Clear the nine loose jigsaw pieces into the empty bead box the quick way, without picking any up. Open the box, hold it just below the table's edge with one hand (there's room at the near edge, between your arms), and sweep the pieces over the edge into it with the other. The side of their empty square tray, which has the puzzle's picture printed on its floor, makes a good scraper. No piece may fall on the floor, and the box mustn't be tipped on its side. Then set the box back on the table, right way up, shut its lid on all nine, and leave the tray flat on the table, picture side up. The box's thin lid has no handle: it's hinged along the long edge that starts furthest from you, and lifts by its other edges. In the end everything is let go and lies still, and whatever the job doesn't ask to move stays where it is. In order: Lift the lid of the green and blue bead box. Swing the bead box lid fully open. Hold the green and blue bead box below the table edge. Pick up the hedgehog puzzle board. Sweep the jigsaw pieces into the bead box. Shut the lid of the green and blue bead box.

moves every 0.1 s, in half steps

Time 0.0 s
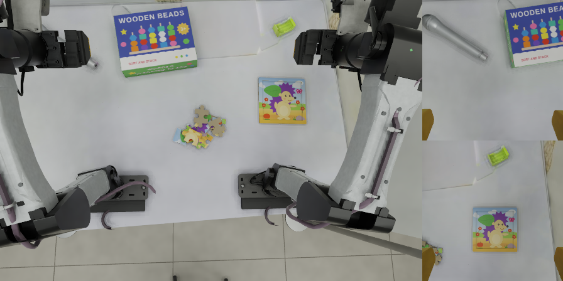C580 R567637322501588547600499499094 L428638319501589546600497503094

R494504502500496500460 L502506502500504500460
R490510505500492500460 L502512504500508500460
R475522513500482500460 L505526510502518500460
R461530518502472500460 L509536517504528502460
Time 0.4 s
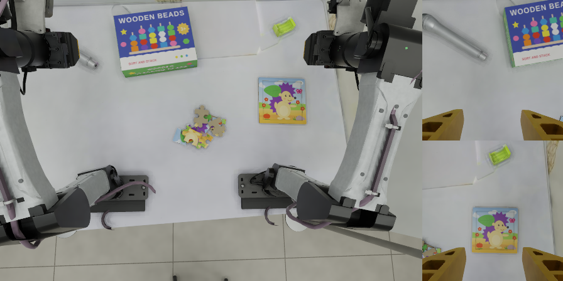C580 R566640324500589546600499502034 L428642321503589545600498499035

R441542525504458500460 L513552519504542500460
R428550526504450502476 L517560521506552500475
R416554528504442502495 L521568523508560500493
R410556527504436502500 L527574527508566500500
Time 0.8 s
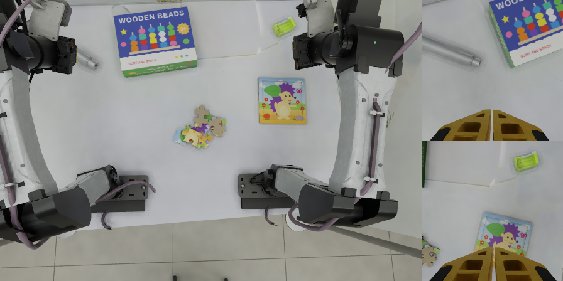C580 R556650329490588546597498526000 L429654325512589544597498477000

R408560529504434502500 L529578528508570500500
R408568531502434502500 L526582529508570500500
R408572531502434504500 L526582529508572500500
R408570529502432504500 L526580529508572500500
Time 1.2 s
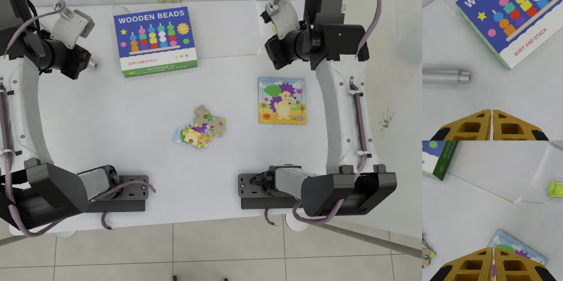C580 R543661336476588541584497555000 L432669330525589538585499447000

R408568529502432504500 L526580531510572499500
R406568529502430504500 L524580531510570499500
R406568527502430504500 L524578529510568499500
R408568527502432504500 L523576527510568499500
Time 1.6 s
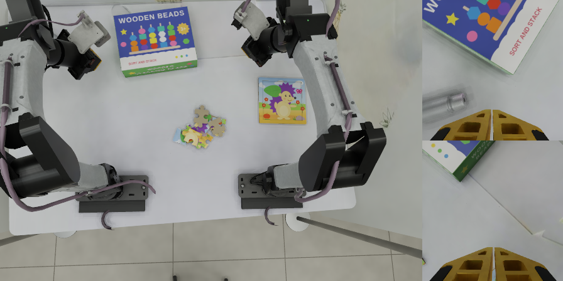C580 R530674342464588530561498579000 L434684334535589529564499423000

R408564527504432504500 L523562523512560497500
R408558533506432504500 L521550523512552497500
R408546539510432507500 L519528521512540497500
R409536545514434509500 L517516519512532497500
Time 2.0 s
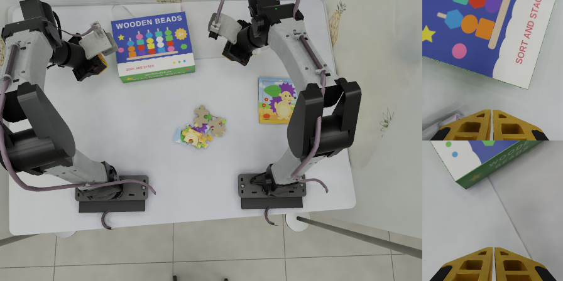C580 R519687344458589516537501593000 L435693336541589520547499412000

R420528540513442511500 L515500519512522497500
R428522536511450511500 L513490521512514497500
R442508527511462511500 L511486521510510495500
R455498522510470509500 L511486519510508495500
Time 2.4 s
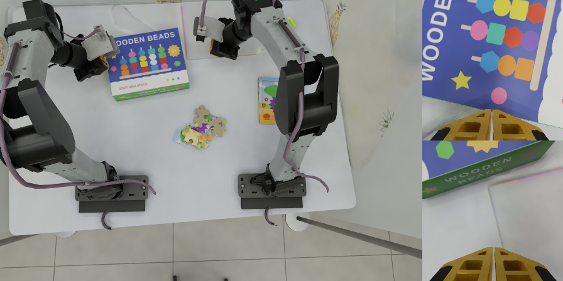C580 R509695349454588506511499599000 L436695336542589519541500409000

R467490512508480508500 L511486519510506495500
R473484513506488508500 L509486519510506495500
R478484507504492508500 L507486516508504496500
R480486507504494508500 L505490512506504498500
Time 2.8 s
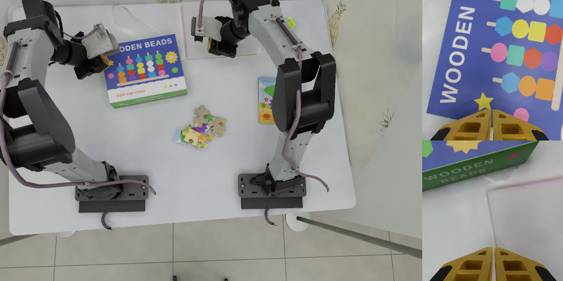C580 R508695350453588506507497600000 L437694338544587521539502408000

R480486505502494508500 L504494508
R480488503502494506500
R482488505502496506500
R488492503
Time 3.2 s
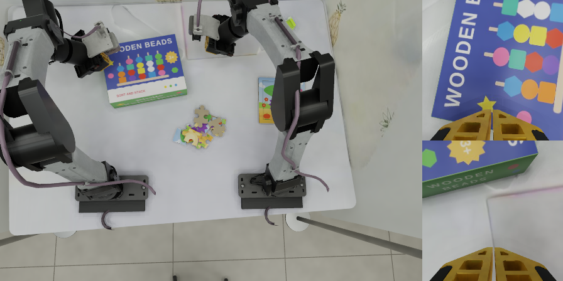C580 R506694351451587506504496600000 L437693338544587521538503408000

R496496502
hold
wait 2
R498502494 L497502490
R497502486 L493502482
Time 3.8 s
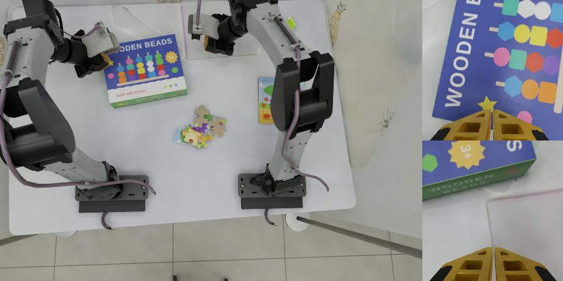C580 R505693351450586506504496600000 L437693338544587522538504408000

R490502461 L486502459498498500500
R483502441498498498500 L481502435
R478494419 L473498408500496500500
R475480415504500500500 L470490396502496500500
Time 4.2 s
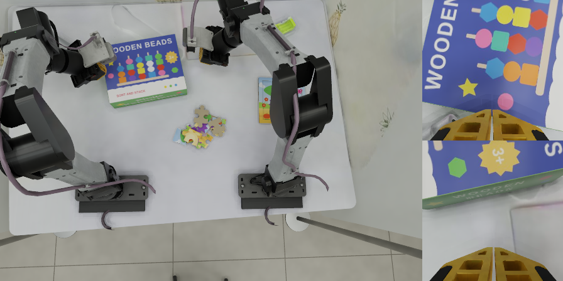C580 R501696342450586502500498600000 L434694330544587521539503408000

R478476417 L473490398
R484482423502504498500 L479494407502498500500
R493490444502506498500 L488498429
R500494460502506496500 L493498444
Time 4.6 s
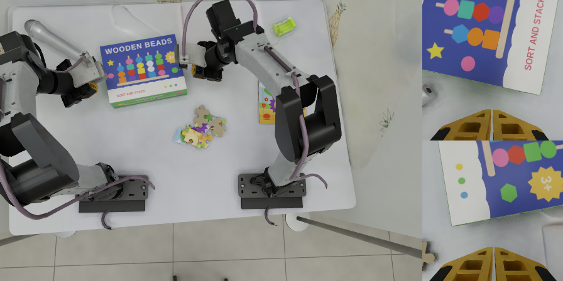C580 R496694331449586501498498600000 L430693319543587523541504409000

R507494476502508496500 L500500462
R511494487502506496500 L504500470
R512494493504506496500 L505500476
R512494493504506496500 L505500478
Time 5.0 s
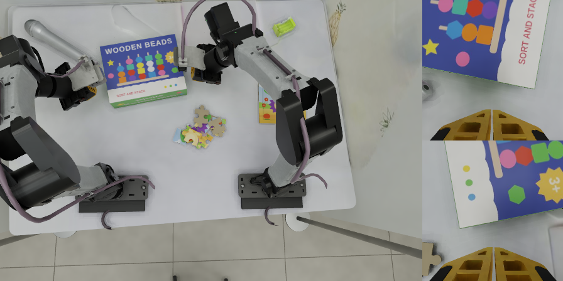C580 R496694329449586501498498600000 L429693317543587523540505408000

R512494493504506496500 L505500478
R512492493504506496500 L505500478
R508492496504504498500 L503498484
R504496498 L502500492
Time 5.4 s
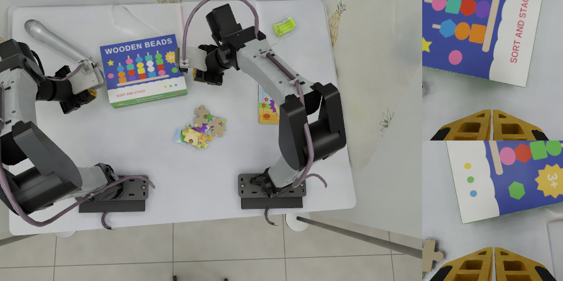C580 R497693329450586503500496600000 L430693315543587523540504409000

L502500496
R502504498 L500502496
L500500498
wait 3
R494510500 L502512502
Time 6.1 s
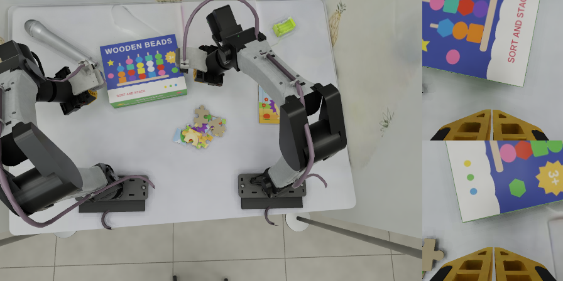C580 R498694329450587504501496600000 L430693314544587523541504409000

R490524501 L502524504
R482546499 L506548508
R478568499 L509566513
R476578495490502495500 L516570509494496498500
